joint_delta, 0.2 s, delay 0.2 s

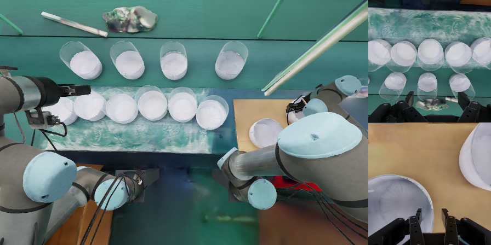R joints 39 -80 121 -130 -90 -51, 398 -586 77, 0 0 -100, 0 100 0, 44. L joints 73 -127 112 -102 -82 -15, 368 368 429, 48 0 -88, 0 100 0, 88. Camera 140 8 910, 23 0 -97, 0 -100 0

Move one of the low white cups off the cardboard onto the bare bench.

R500517509473500499496
